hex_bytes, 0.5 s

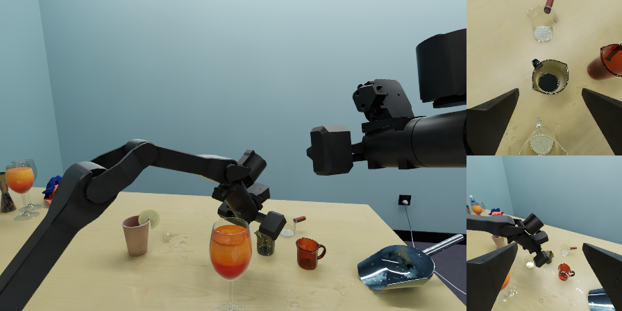R 167 77 407, -35 23 91, 93 0 36, 86. L 69 340 621, 40 82 40, 71 -1 -70, 86. Camera 413, 0 20 98, 100 0 0

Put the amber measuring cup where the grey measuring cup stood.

8008008008008008000108598037727EC86A76B000
